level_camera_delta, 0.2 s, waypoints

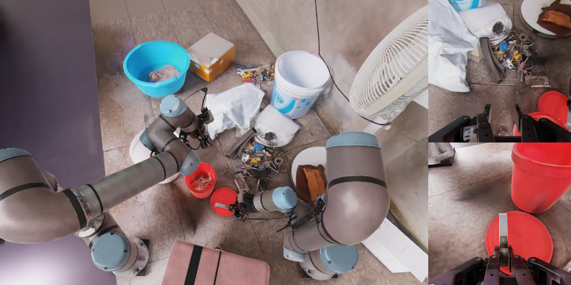R 85 1052 296, -56 82 11, 18 0 98, 14. L -29 864 534, 35 93 13, 33 1 -94, 40. Camera 1086, 0 85 52, 100 0 0

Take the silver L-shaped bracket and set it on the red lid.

R500505499500500500510 L499500500500500500499
